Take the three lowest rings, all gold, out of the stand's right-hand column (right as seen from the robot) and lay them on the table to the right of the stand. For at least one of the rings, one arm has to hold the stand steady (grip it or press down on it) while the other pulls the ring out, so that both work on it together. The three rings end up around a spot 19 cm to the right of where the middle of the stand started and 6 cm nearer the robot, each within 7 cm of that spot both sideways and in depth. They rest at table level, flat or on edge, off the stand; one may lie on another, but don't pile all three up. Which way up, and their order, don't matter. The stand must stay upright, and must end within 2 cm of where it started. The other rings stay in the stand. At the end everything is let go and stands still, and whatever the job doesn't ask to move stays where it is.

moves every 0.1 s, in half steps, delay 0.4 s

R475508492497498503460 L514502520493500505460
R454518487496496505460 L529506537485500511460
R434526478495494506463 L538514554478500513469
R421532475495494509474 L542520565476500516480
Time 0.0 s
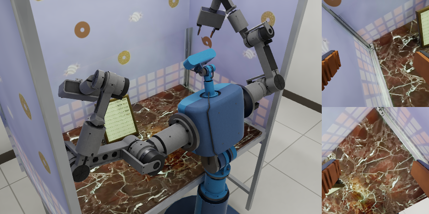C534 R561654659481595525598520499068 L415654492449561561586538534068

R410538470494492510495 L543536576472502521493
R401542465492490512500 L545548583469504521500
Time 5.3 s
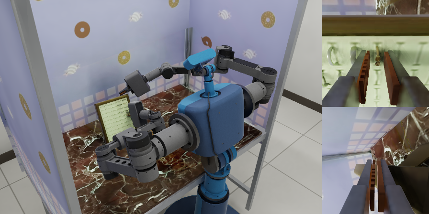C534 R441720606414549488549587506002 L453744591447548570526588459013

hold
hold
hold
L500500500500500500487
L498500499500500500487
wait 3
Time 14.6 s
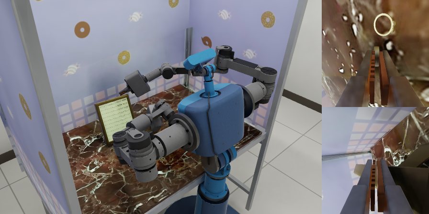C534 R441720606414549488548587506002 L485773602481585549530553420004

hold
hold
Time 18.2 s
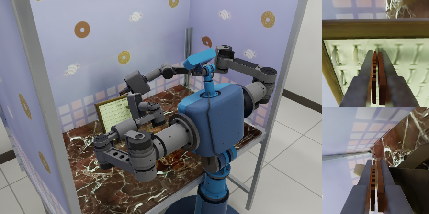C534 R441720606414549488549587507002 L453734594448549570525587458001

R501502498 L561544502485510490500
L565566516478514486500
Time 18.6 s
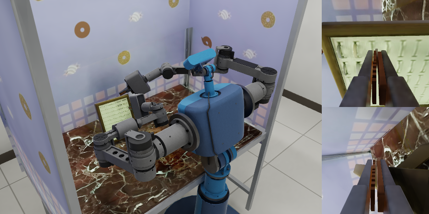C534 R441720606414549488549587507002 L458733589449551569526586456001

L542580525473514482500
L530576523477512483500
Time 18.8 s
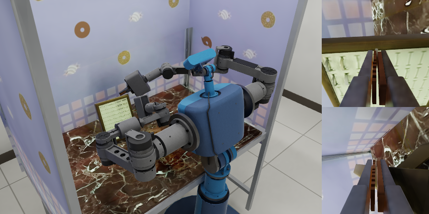C534 R441720606414549488549587506002 L465738590454558567528581449001

R500502500 L523568519480512486500
L517560517483510489500
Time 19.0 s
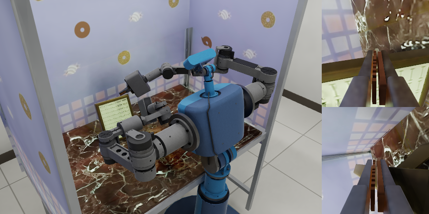C534 R441720606414549488549587506002 L471748592462568563530573438001

L510552513488506492500
L504544511491504495500
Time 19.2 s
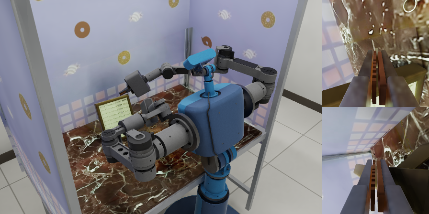C534 R441720606414549488549587506002 L475756595470576558530565430001

L501534508495502496500
L500526506
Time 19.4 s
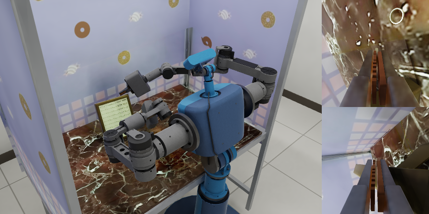C534 R441720606414549488549587506002 L477763597477581553530558424001

L500514503
hold
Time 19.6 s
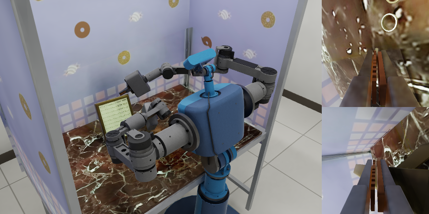C534 R441720606414549488549587506002 L478769599480584550530554421001

hold
hold
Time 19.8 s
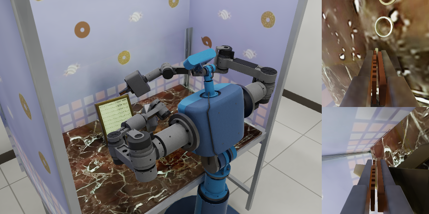C534 R441720606414549488549587506002 L478772599481585549530552420001

L500500500500500500517
L500500500500500500517
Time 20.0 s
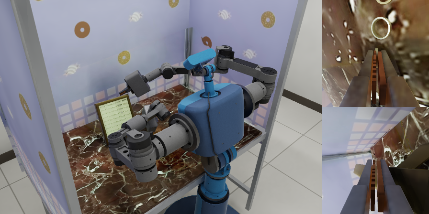C534 R441720606414549488549587506002 L479773600482585549530552420001

L500500500500500500505
hold
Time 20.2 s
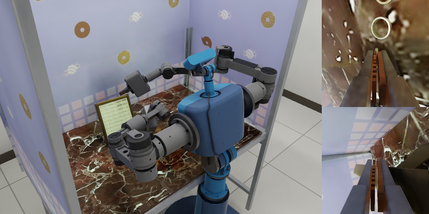C534 R441720606414549488549587506002 L479773600482585549530552420001

hold
hold
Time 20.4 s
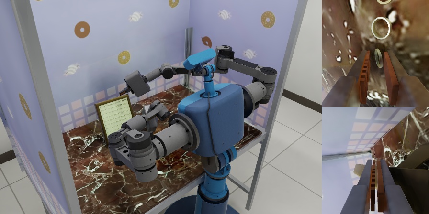C534 R441720606414549488549587506002 L479773600482585549530552420015

R500498500 L501482496
R500494500 L502466491
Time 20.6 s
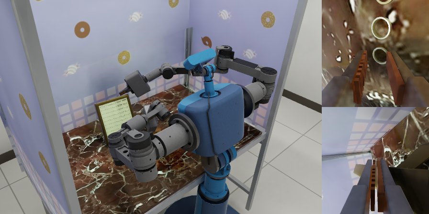C534 R441720606414549488548587506002 L479773600482585549530552420018

R500488500 L503454487
R500484500 L505444485
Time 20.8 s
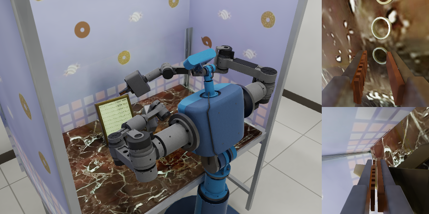C534 R441720606414549488548587506002 L479773600482585549530552420018

R507468501 L505442485
R512452502 L505442485
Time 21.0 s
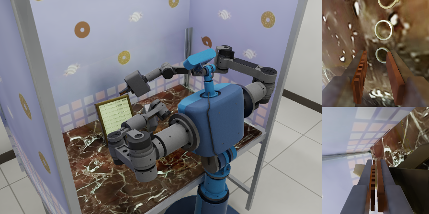C534 R441720606414549487549587506002 L479771599482585549529553420018

R527452505 L505448485
R542458507 L503456487
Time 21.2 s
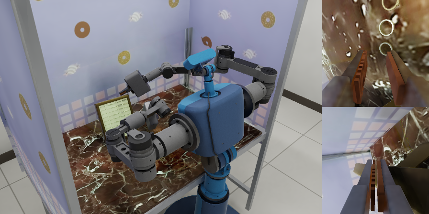C534 R442720605414550487549587506002 L480765598482585549529553420018

R525476514 L501474493
R503494505 L498494499
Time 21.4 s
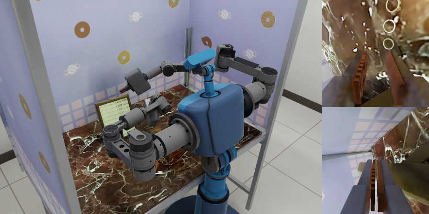C534 R442716606414550487549587506002 L480759596482585549529553420018

hold
hold
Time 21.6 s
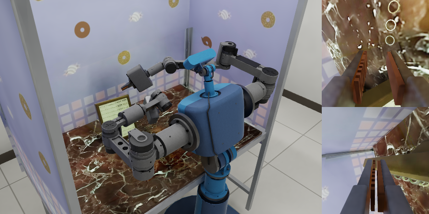C534 R446711605414550487549587506002 L481753595482585549529553420018

hold
hold
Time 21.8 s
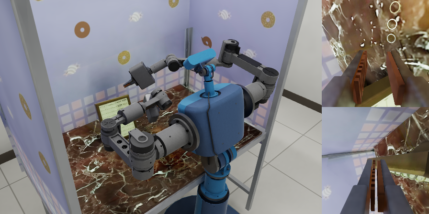C534 R448708607414549488549587506002 L481751594482585550529553420018

hold
hold
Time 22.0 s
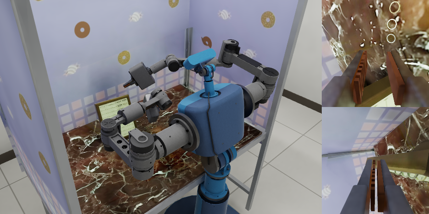C534 R448708606414549487549587506002 L481751594482585550529553420018

hold
hold
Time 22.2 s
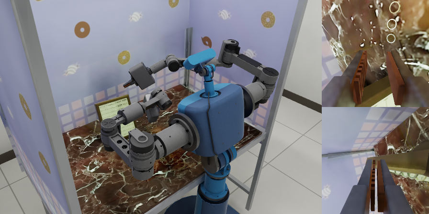C534 R448708606414549487549587506002 L481751594482585550529553420018

hold
hold
